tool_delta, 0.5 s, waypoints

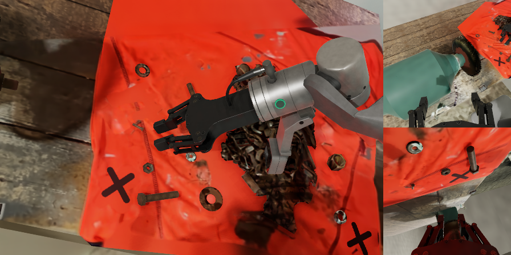R 220 639 322, -70 70 -16, -4 -26 -97, 24. L -177 428 198, 39 58 71, 88 -2 -47, 72. Camera 727, 34 83 44, 92 -38 0

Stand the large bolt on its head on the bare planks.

R563546516504543453499
